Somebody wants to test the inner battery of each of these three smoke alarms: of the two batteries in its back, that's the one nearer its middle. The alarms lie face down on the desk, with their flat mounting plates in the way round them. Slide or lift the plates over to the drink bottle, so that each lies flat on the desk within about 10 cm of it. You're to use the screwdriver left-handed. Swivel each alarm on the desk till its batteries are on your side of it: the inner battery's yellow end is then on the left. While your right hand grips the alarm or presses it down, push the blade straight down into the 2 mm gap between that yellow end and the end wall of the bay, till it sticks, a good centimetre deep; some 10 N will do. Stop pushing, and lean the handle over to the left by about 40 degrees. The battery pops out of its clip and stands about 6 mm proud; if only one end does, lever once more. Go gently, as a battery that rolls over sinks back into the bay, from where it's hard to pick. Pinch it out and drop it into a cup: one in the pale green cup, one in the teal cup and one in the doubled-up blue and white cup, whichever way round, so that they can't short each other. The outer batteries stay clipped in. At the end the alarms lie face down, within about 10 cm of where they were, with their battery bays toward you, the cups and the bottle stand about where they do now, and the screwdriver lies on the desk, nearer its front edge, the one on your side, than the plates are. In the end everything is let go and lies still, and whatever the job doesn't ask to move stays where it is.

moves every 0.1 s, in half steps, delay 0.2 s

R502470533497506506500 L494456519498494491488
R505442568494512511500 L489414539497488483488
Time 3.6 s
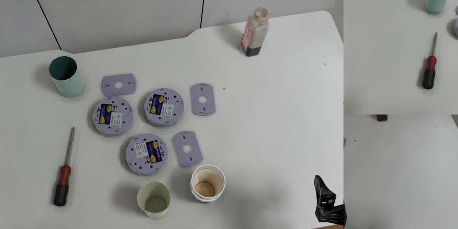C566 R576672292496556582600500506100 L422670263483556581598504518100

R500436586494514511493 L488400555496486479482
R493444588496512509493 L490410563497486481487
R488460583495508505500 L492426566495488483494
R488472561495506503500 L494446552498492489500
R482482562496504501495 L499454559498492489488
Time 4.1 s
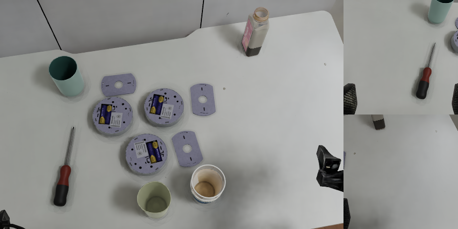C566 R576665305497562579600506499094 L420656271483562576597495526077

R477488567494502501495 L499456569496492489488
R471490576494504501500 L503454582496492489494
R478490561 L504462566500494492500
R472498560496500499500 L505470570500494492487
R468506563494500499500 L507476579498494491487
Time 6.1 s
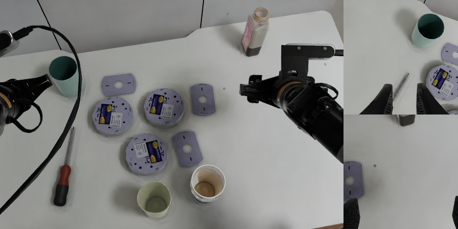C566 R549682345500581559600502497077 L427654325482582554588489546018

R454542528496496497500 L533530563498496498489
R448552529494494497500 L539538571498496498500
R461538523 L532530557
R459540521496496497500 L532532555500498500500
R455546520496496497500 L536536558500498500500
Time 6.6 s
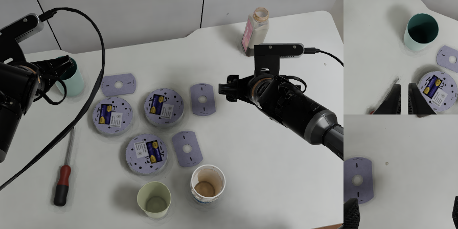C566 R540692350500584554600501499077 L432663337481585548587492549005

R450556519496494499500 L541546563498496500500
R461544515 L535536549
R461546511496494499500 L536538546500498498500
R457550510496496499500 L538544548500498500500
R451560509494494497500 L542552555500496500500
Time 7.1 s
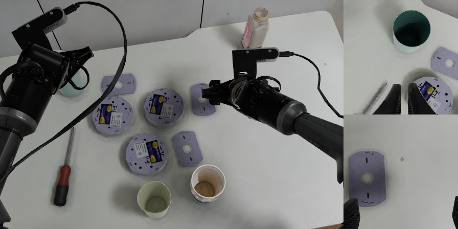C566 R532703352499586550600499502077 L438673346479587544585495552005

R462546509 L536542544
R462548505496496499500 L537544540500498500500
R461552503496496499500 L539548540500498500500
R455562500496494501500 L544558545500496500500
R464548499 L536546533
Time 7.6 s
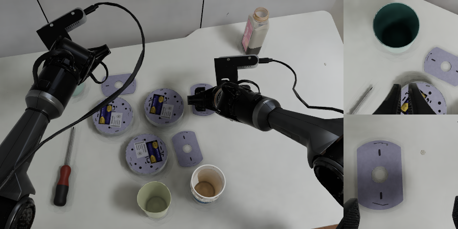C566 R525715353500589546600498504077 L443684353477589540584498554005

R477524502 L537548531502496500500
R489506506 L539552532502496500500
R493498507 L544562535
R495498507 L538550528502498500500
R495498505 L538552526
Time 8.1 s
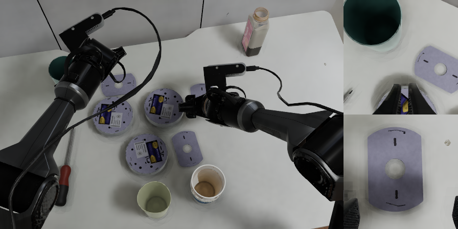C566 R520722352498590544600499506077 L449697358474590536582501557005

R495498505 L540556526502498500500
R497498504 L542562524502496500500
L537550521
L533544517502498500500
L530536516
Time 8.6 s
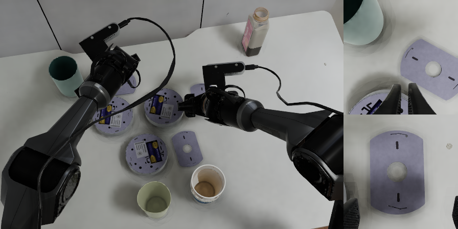C566 R520722353498589545600499506077 L455711362472590533580503559005

L528532513504498501500
L526528511
L524522511
L520516510
L519512510
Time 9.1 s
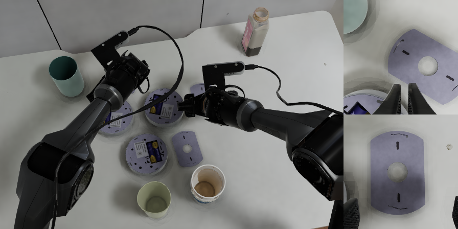C566 R520722353498589545600499507077 L458719363470590532579505561005

L520510510504500499500
L520510512
L520512510
L515508507
L513502507
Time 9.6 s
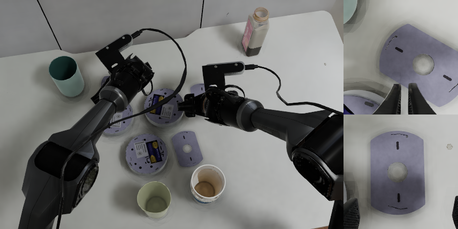C566 R520722353498589545600499507077 L460723364470590532579505561005

L513498507
L513496507
L513496507
L513496507
L511496506
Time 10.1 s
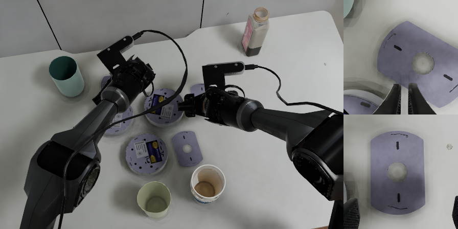C566 R520722353498589545600499507077 L460724364469590532579505561005

L507498503
hold
hold
hold
hold
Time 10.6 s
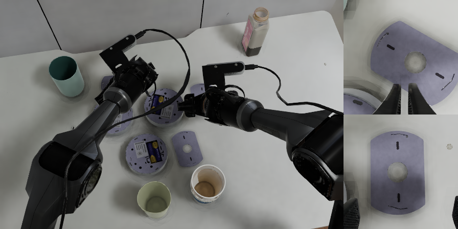C566 R520722353498589545600499507077 L462724364470589533579504561005

R495516505 L493512515
R492534509 L490526533
R488546512 L484534544
R487548514 L475538544
R490536510 L477532526
R495526507 L482526507493498503500
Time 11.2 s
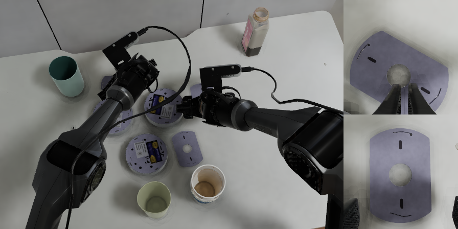C566 R519728354499589545600498507077 L463728371471589536580501560005

R497520504 L487522495493498503500
R500518502 L491520494
R500512502 L493514495
R502506500 L491512492
R502504498 L492514490
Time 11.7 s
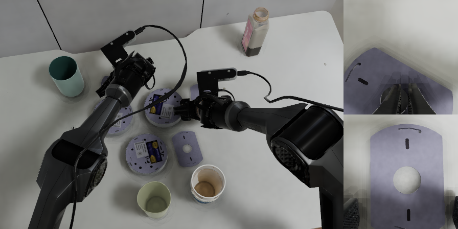C566 R517733355498589545600499507077 L461732374471589536580502560005

R504504499 L490514490
R504504499498500498495 L490514490494498501500
R504504499498500498495 L490514488494498501500
R504504499 L490512490
R502504498 L494512491
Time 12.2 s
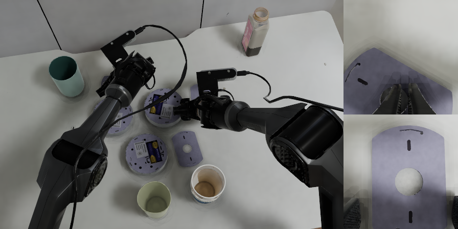C566 R517733355497589545600499507074 L461732374471589536580502560005

R502504498 L496512491
R502504498 L495510493
R502502498498500500477 L495510493498498502512
R502502498498500500477 L497510493498498502512
R504504499498500498489 L499508496498500500506
R502502498500500498489 L500508498
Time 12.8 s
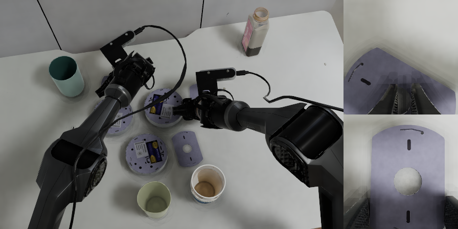C566 R517733355497589545600500508061 L460732373470589535580503560013

R504502499500502498489 L500508498
R504502499 L500508498
R504502499 L500506498
R504502499 L500506498
R502484498 L500488498
R502468500 L500472498
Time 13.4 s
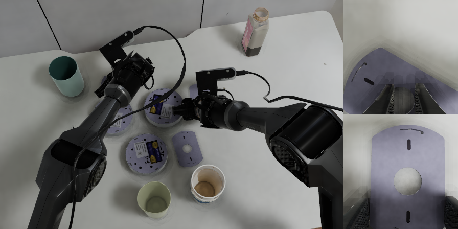C566 R517733355497589545600500507061 L460732373470589535580503561016

R502454500 L500456498
R498440502 L502442500
R491428506503498505490 L502428502
R488424510505498507490 L502414509
R486440510505498507490 L503416517511500498500
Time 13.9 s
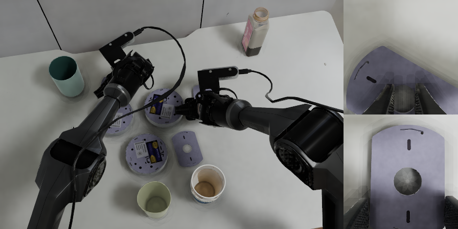C566 R519730354501590543600496506061 L459732371470590531580506560016

R488458508505498507490 L504424523513500496500
R488472508505498505490 L506430523515500497500
R488474508505498505490 L506434523515500497500
R488474508505500507490 L506436523515500497500
R488474508505500507490 L506436523515500497500
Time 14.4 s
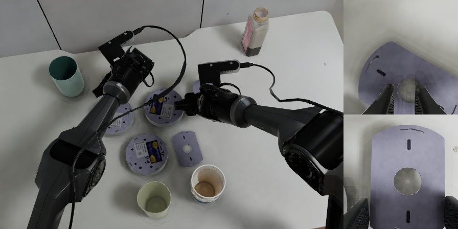C566 R518724354500590543600496507061 L459729370469591528580509560016

R488480508505498505490 L504444521513500496500
R493486507 L501464515508500500500
R495494503 L499484506
hold
hold
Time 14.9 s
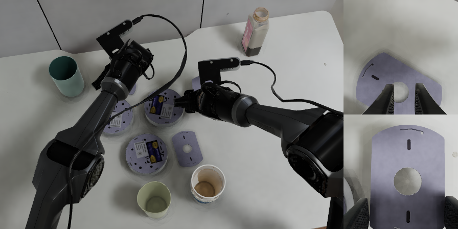C566 R518722355499590544600498507061 L460721373471589534580503560016

hold
hold
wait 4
R529498508500498500490 L500516498500500500484
R556496515500494500490 L498530498500500500484
R577496521498490500490 L499540496
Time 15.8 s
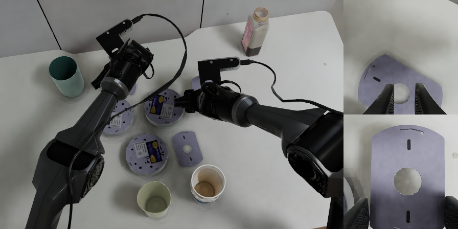C566 R518721355499589545600498507061 L460721373470589534580504560010

R587500523498490500490 L500542498
R587504523498490502490 L502542500
R581504522497490504490 L502542500
R581504524498490502490 L502534502
R581504524498490502490 L504530503
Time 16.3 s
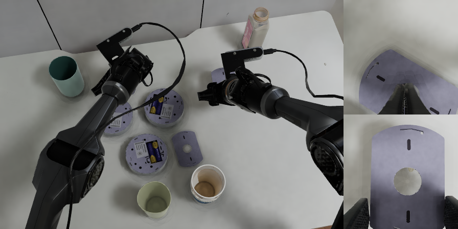C566 R533719360496589545599497515061 L459727371469589532579506561000

R581504524498490502490 L504526503
R581504526500490502490 L502526500
R580504529499490504490 L502526500
R578504531501490504490 L502528500
R576504539502490502490 L502524500
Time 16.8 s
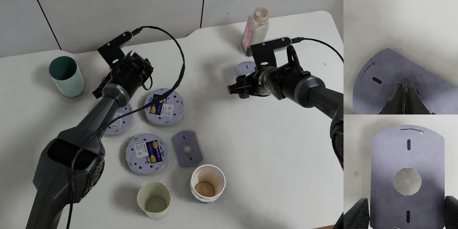C566 R550720365492590542597498523061 L459731371469589533579505561000

R576508541500490502490 L502520500
R576512539498490502490 L502516500
R576516539498490502490 L502514500
R571518542497490504490 L502514500
R569520544495492503490 L502514500
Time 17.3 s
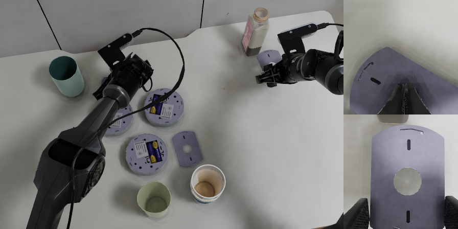C566 R565719374487589543595499531061 L459732371469589533579505561000

R557524554495492503490 L502512500498500498514
R547528562495490503490 L500508498498500498507
R537530562497490504490 L500508498
R505534560497490504490 L500508498498500500509
R475538558495492503490 L501506496498500500512
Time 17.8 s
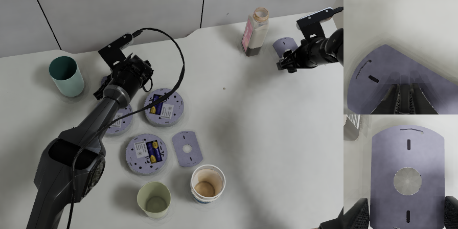C566 R578722386483590541592500539061 L459733372470589534580504561006

R457538555495492503490 L501506496498500500507
R463538532495496503490 L499508496
R482540509 L499508496
R496542497 L499490496
R500542498 L501474496
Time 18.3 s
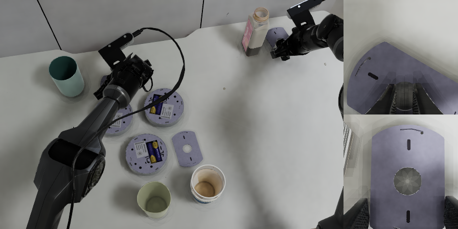C566 R574728397480590539589500545061 L459732372470589534580504560013

R502530500 L501476496
R502522498 L500462500
R502516498 L500452500
R502514498 L500448500
R503514496 L500448502
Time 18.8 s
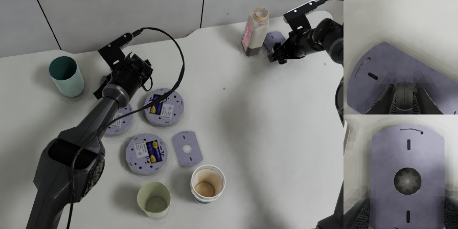C566 R573732397480590539589500545061 L459732372470590533580504560014

R503514496499504504514 L500444508
R502512498500502502512 L502440511506500499500
R500508498498502502507 L502438511506500499500
R502504498 L502438511506500499500
L502438511507498497500
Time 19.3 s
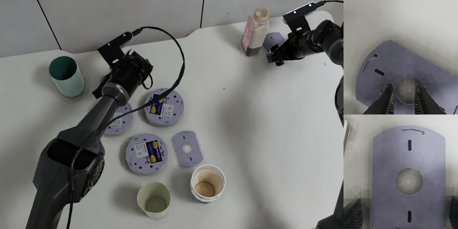C566 R573733397479590539589501545072 L459730371470590531580506560016

L502442509509498498500
L500448508508498500500
L500454508506500499500
L499460506
L499460506
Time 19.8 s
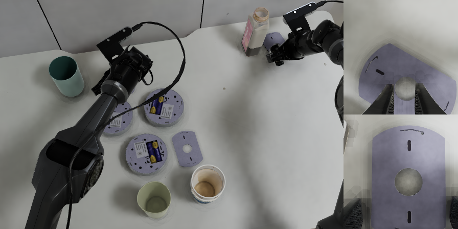C566 R573733397479590539590502544072 L459726371470590532580505560016

L499460506506498499500
L501466506
L501476506
L499488504
L500496502
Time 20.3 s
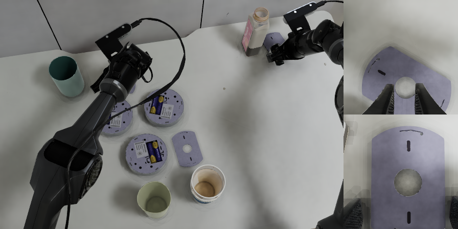C566 R573733397479590539590502544072 L459722372471590533580504560016

hold
hold
hold
hold
R500484498 L500520502500502500484
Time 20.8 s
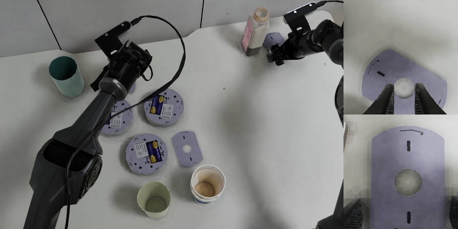C566 R573733397479590539590502544072 L459721372471590533579503561016

R500468498 L498540502500500500484
R500452500 L498556502
R499438504 L497570504
R501432484504502499500 L498564502
R504432460505502497500 L498550500
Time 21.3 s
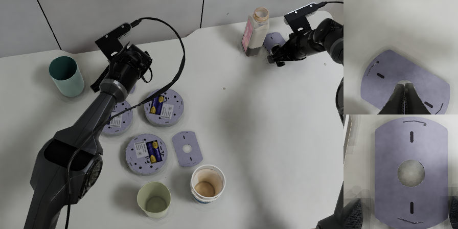C566 R573732395479591535590504544072 L459724372470589534579504561000

R506440436501504496500 L498538498
R505458454 L500528500
R490466457 L500528498
R476468453505504497500 L498530498
R465468440503504496500 L498532498
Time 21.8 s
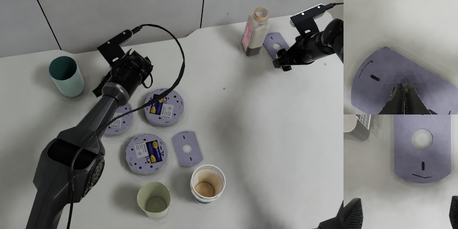C566 R574723385480593532590504543072 L459730372470589534579504561000

R467470459 L498530498
R461472460503502496500 L498526498
R454474455503504496500 L498524498
R445476445503504496500 L500522498
R457478459 L500522498
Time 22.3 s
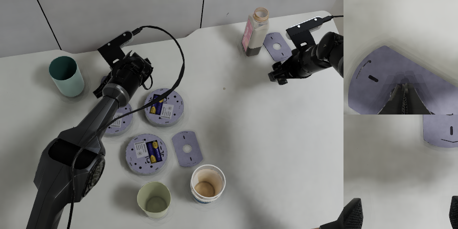C566 R569720373483594529592504539072 L459731372470589534579504561000

R455478461505502497500 L498520498498500500514
R447478457505502497500 L498516498498500500508
R438480450503504496500 L500510498
R450482464 L500508498
R450484464504504499500 L498508498498500500508
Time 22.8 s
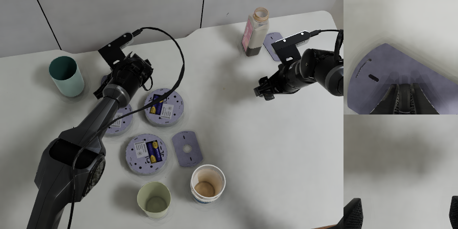C566 R560718360487596526593503537072 L459733372470589534580504560008

R442484461504502499500 L498506498498500500508
R434484453502504500500 L498506498500500500505
R446486465 L499508496
R446488463502502500500 L505508497498508500500
R439490458500502500500 L510508500498516502500
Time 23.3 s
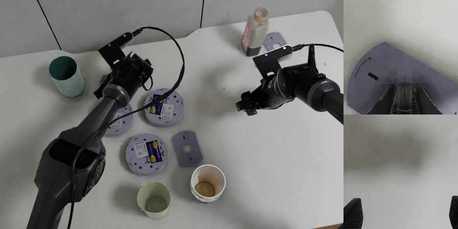C566 R549718350490597524594501534072 L459732373470589534580503560012

R428490450498502500500 L516506501498524502500
R445490459 L515508499498522500500
R442492461500502500500 L516508499498522500500
R437494457500502500500 L521508498498524500500
R426496451498502500500 L525508499498528500500
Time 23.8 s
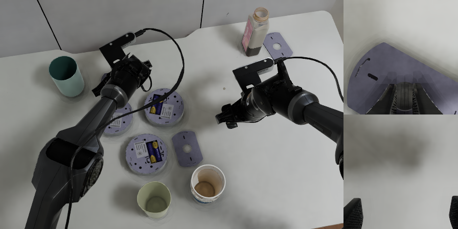C566 R538717341492597521595500532072 L459732373473589537585504553012

R442496461 L525508497498522498500
R440500462498502500500 L527508495496522497500
R431504465496502499500 L529508495496524497500
R420506460496504499500 L532508494496528497500
R437502470 L530508493496522497500
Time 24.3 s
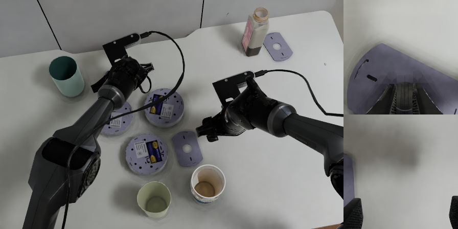C566 R527718333495598519595499530072 L461732375478589541591504540012

R434504473498502500500 L530508493496522497500
R426508474496502499500 L530510491496524497500
R414510471 L532510492496528499500
R431506477498500502500 L530508491496522499500
R460500486 L532508492496526499500
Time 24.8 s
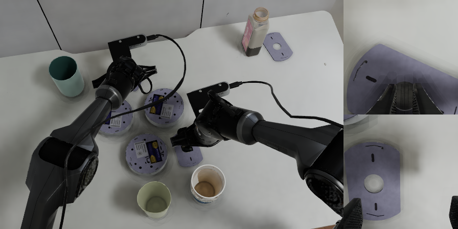C566 R513721327497599516596498527072 L464732376485589543597503526012

R481496494 L538510493496534499500
R488494498 L542510494496542499500
R488494498 L544510492496544497500
R488494498 L534508490496530497500
R490496498 L525506486496516499500
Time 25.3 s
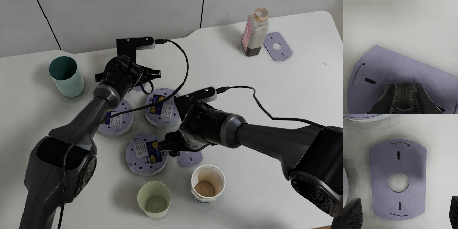C566 R508722325498599515596498527072 L468732377495589545600503505012

R492496499 L517506485496506499495
R494496499 L515506487496504499495
R496498499 L515486487
L514470488
L514462488
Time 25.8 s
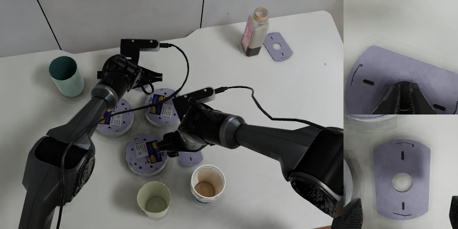C566 R507722325498599515596498528072 L470733377500589545600502496007

L500500500500500500500
L500500500500500500500
L502494502
L504494501
L504494501
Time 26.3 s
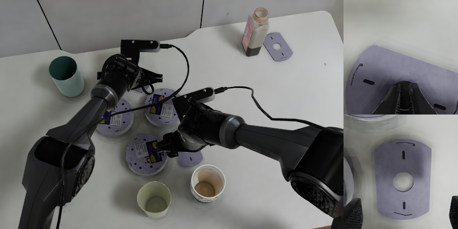C566 R507722324497599515596498528072 L470733376500590543600502495006

R500520500 L504472501
R498540500 L504448501
R498556500 L504430499
R500566498 L504412501
R502554500 L507416507
R502540500 L508432512507502497500
R504530501 L506450509507502497500
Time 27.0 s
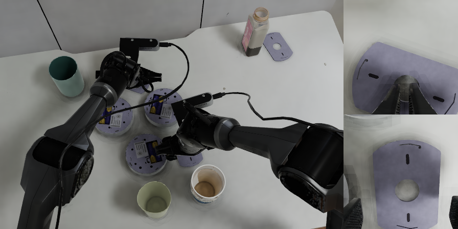C566 R506729324497599514596499527072 L469729374499592540600503496006

R504528501 L507460507
R504522499 L507462505
R506516499 L507462505
R506510499 L505466507
R506510499 L503478505
